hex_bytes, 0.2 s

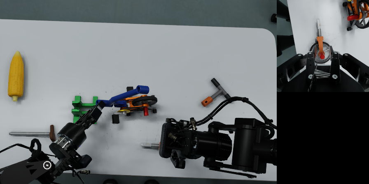R 105 939 126, -23 96 15, 14 -12 98, 36. L -126 947 249, 52 36 77, -54 84 -2, 23. Camera 1044, 0 95 30, 100 0 0

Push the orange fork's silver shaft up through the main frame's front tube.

8437EF86E87165E7DE95E800800800800800800E99
